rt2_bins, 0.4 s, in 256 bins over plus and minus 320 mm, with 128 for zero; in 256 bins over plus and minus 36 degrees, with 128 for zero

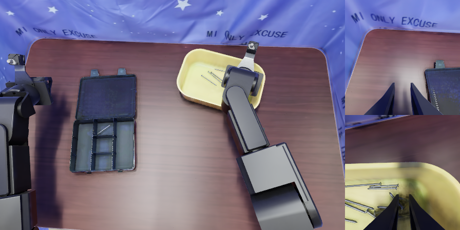R 587 -194 30, 45 -24 -86, -30 -95 11, 15. L 519 387 101, 75 6 -66, 7 -100 -1, 23. Camera 232 -24 723, 31 6 -95, 7 -100 -4

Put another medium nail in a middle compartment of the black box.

0 129 131 128 137 109 132 214 128 128 128 128 128 128 196
